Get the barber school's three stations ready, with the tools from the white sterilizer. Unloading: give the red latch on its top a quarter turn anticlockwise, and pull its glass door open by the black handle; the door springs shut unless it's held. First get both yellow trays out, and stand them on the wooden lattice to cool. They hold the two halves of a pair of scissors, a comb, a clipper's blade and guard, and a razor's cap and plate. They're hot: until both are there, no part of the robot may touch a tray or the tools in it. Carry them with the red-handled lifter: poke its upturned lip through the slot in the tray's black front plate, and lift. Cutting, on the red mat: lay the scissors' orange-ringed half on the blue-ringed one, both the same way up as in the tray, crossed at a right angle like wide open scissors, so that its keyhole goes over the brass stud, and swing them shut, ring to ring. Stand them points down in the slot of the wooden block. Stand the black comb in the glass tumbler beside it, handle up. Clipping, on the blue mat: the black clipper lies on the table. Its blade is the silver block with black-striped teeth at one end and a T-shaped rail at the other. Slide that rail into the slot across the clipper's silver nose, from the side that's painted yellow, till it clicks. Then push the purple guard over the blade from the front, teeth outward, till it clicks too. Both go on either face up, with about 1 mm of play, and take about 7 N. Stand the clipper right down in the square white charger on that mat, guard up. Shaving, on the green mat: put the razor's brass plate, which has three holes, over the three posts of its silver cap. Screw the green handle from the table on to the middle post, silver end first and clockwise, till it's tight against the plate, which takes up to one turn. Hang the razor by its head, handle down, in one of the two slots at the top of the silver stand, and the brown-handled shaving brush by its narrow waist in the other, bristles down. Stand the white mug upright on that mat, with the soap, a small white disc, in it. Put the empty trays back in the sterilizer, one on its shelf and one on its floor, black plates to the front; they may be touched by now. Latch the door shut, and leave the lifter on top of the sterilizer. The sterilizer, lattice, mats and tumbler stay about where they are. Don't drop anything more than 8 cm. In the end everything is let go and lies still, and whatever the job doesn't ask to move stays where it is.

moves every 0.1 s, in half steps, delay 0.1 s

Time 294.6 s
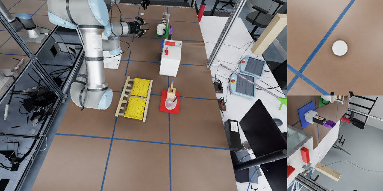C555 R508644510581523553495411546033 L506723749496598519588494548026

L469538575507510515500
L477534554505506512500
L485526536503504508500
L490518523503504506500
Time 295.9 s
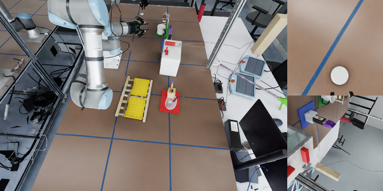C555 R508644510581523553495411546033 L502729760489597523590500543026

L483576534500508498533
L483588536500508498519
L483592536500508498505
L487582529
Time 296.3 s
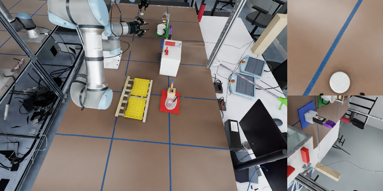C555 R508644510581523553495411546033 L501737763490597524591499540059

L490570523
L493552515
L495538511
L497528506
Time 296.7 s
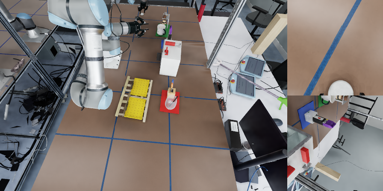C555 R508644510581523553495411546033 L499746766491597524592499539059

L498520504
L498512502
L500508500
L500504500
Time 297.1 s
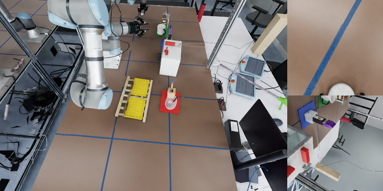C555 R508644510581523553495411546033 L499748767491597524592499539059

hold
hold
hold
L500500500500500500460
L500500500500500500460
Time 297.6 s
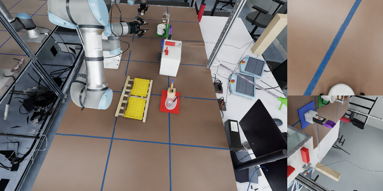C555 R508644510581523553495411546033 L499749767491597524592499539059

L500500500500500500460
hold
L500500500500500500460
L498496498500500500460
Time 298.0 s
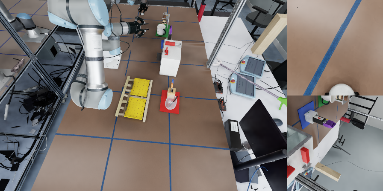C555 R508644510581523553495411546033 L499749767491597524592499539043

L498496500500500500460
L498496500500500500460
hold
hold
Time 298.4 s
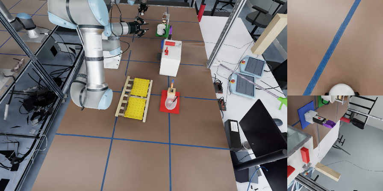C555 R508644510581523553495411546033 L499748767491597524592499538043

hold
L498484500
L498472500
L504442484494504499490
L511418469488510497490
L526404431475520494490
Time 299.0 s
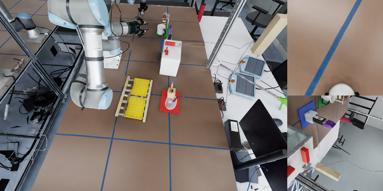C555 R508644510581523553495411546033 L499745766491597523592499538043

L537396400465532489490
L550394367456540486490
L559392344450548483490
L566396329448550483490
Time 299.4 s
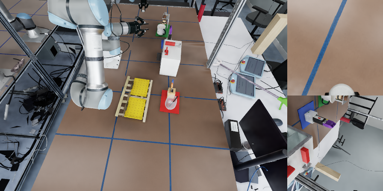C555 R508644510581523553495411546033 L504731754498600509597500525043

L573398318448550481490
L579406314452548482490
L584410309454546482490
L586418307462540485490
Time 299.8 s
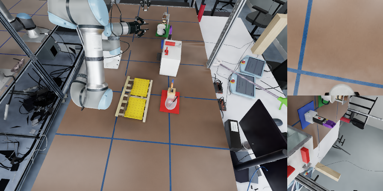C555 R508644510581523553495411546033 L512720732505599487600496506043

L588424307467534487490
L590432305477526492490
L592438304483520494490
L594446304494512499490
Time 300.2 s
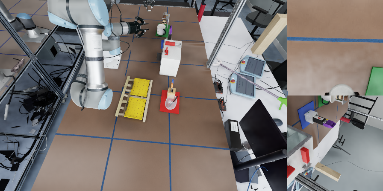C555 R508644510581523553495411546033 L522712712507597475599491494043

L596452304502504500490
L600462304512496503490
L602472305521488506490
L601484312527482509490
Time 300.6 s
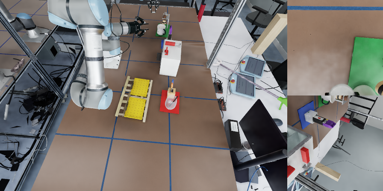C555 R508644510581523553495411546033 L535706686506597476599492492043

L599492320531478511490
L587500341531478511490
L575504362529480509490
L560504390525484508490
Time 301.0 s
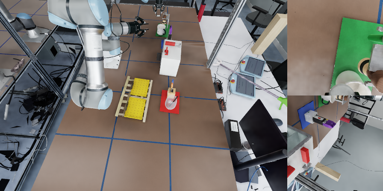C555 R508644510581523553495411546033 L545705668504599487600496499043

L546504413521486506490
L534504436515490505490
L526506453512492503490
L519504466508494503490
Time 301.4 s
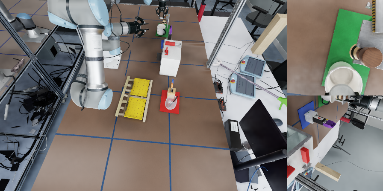C555 R508644510581523553495411546033 L552705657502600496600499505043

L514504477506496501490
L509504485
L505502489
L503502494
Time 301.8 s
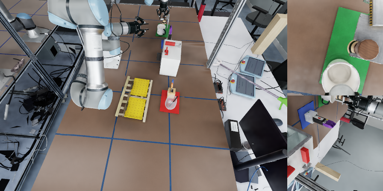C555 R508644510581523553495411546033 L553706654501600499600499507043

L501502494
L502502496
L502502496
hold
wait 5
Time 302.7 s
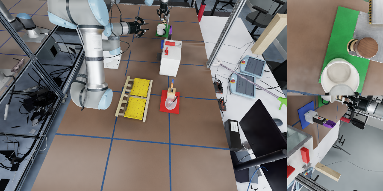C555 R508644510581523553495411546033 L554706653501600500600499507043

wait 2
L500514502
L500530502
L500558502
L500582504
L500594504
L500598504
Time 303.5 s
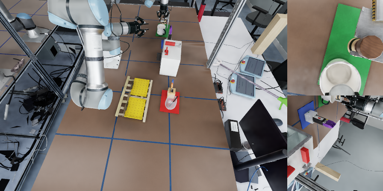C555 R508644510581523553495411546033 L554712653501600500600499507043

L500588504
L500576504
L500564502
L498556502
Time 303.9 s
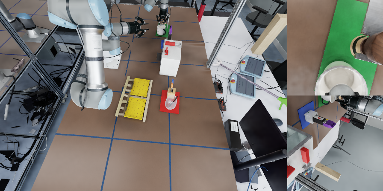C555 R508644510581523553495411546033 L554722654501600500600499507043

L498544502
L500536500
L500526500
L500520500
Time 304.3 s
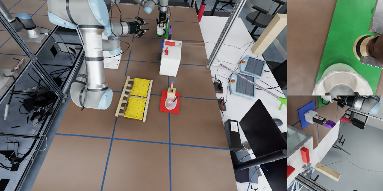C555 R508644510581523553495411546033 L554729654501600500600499507043

L500512500
L500508500
L500504500
hold
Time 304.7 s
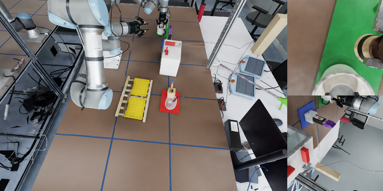C555 R508644510581523553495411546033 L554730654501600500600499507043

hold
hold
R504506504505504506500 L500500500500500500514
R511512507511510511500 L500500500500500500505
R528528517529524527500 L500500500500500500505
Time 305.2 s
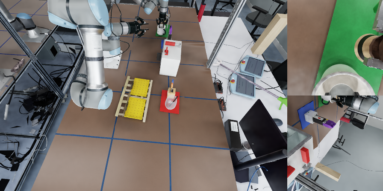C555 R509644510581524553496411546033 L554730654501600500600499507043

R542542524544536540500 L500500500500500500505
R555554531557548553500 L500486500
R564562536566556560500 L500474500
R570566540572562563500 L500450500
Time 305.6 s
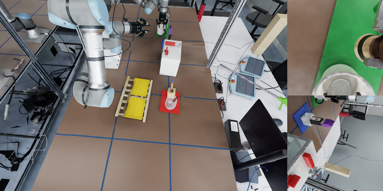C555 R514650514584529545518405527033 L554730654501600500600499507048

R572568541576568563500 L500432500
R574570541578572561500 L500430502
R574572541580576559500 L500432502
R576572543582580555500 L500446502
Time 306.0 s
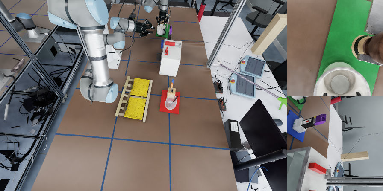C555 R521657518586538534543410494033 L554723654501600500600499507048

R576572543581584551500 L500460502
R576574543583588546500 L500470502
R578574543582592542500 L500476502
R578574543582596536500 L500482502
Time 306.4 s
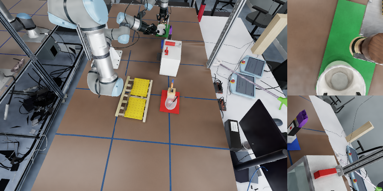C555 R531667524585550517550434444033 L554718654501600500600499507048

R579574545581598532500 L500488502
R579574545581602526500 L500492502
R579574545578604523500 L500494502
R570566540570596517500
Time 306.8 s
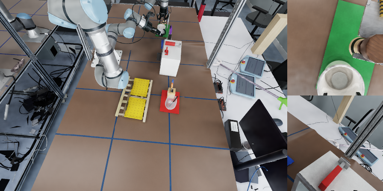C555 R540675529582557503531461413033 L554717654501600500600499507048

R564558536562588514500
R551546527549570511500
R540538522539556508500
R530528515529542505500
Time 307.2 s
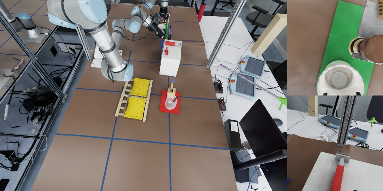C555 R548682533576564490498487401033 L554716654501600500600499507048

R521520512522532504500
R515514509514522503500
R511510507510516501500
R506506503506510501500
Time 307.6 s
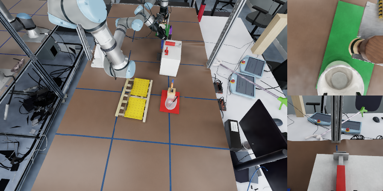C555 R550685535573566486483497401033 L554716654501600500600499507048

R504502502504506500500
hold
hold
hold
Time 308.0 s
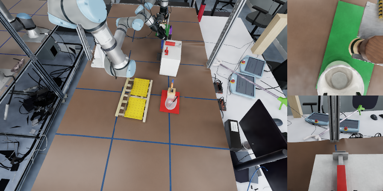C555 R551686535573567485480499402033 L554716654501600500600499507048

hold
R512506499
R524512496
R551528491
R573542487
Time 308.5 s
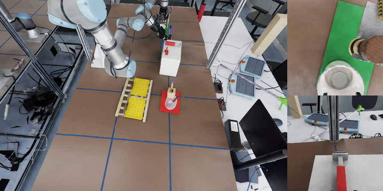C555 R552686535573567484480499402033 L554716654501600500600499507048

R583550484
R585554484
R571550487
R559544488
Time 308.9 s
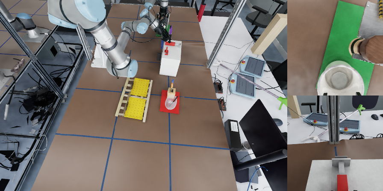C555 R561691533573567484479499402033 L554716654501600500600499507048

R543536492
R532526495
R522520496
R514514499
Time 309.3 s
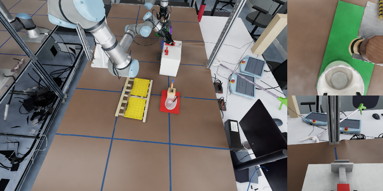C555 R567696532573567484479499402033 L554716654501600500600499507048

R508508499
R504506500
hold
hold
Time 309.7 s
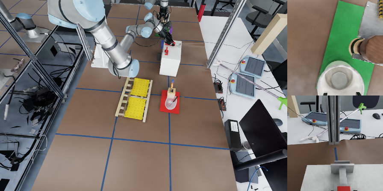C555 R569697532573567484479499402033 L554716654501600500600499507048

hold
hold
R500500500500498502467
R500500500500498502467
R500500500500500502467
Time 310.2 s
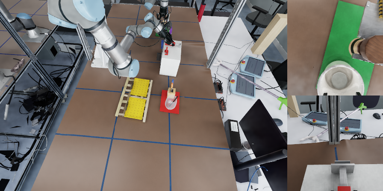C555 R569697532573567485480499402033 L554716654501600500600499507048

hold
R500498500500500500478
R500498500500500500479
R500498500500500500479
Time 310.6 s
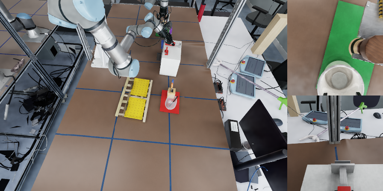C555 R569698532572567485480499402021 L554716654501600500600499507048

R500484500500500500479 L494494499498490498490
R500470500 L488488497498480496490
R480446496 L471468495495452490490
R461424494 L457454494495428486490
R420422483 L445438491492404483500
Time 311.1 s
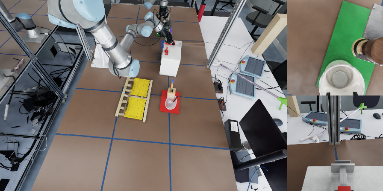C555 R568695532572567485480499402021 L553715654503600499599498516038

R385428475 L437428488492388479500
R346444462500500502490 L432422480490376477500
R321456451 L429418477488370475500
R305474438 L431418468486368475500
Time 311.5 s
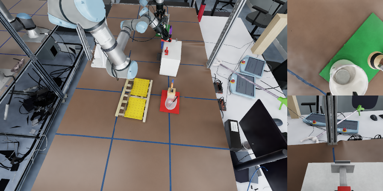C555 R554685529572567485480499402021 L545705652513599499578490562038

R298488427500498504490 L432420462484366475500
R299506417 L435424454482366478500
R301520410 L439428446478366478500
R306534404 L445436431474366478500
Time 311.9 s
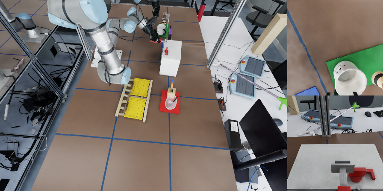C555 R533684521571568485480499402021 L538697648521598502539490592038

R310544400 L450442418472368479500
R313556395500500502490 L457450402468370479500
R317562391 L461454387466370479500
R323572388500498504490 L466460373462372481500
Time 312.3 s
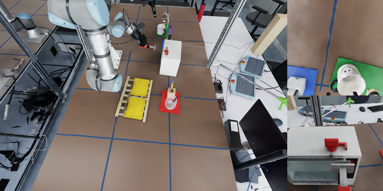C555 R510690510571569485481499402021 L532690639528596505484499599038

R326578386 L469464364460370482500
R334586385 L472470350456370484500
R338592383 L475472342454370486500
R348600382 L480478329453368490500
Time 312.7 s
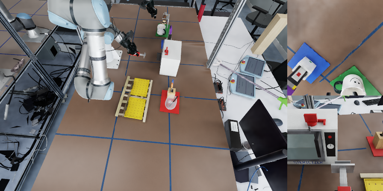C555 R486701494570570486481499402021 L528686620532594506431519570038

R354606379 L483480319449368493500
R360614379502500502490 L487488304447368495500
R366620378 L490494294447368497500
R376620381 L498500285450372499500
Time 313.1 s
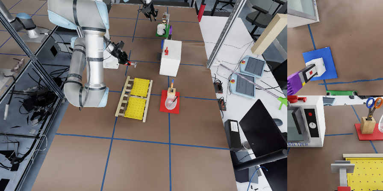C555 R471712482570570486481499402021 L526684601533594504408530526038

R383620385 L501504279450376503500
R400606399500498502490 L507510276452382505500
R415592412 L511514276454386506500
R435572430 L513518276457392508500
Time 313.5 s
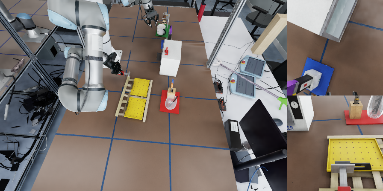C555 R457727468569571486481499402021 L526684575531595501409530470038

R449558445 L517522275459396510500
R462542459 L519524275459402512500
R473530472 L521528275459404514500
R482520482 L521528277461408514500
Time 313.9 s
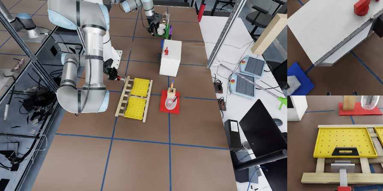C555 R450734461569571487482499402021 L528687549528596497431518430038

R487514487 L521528281461410514500
R491508491 L521532301465418513500
R493506495 L521536319469426511500
R496502496 L523552363477444508500
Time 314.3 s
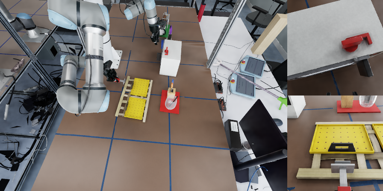C555 R448736459569571487482499402021 L531691523525597491461502408038

L523566399484462505500
L520568436490476503500
L516566460494488503500
L514552477496494500500
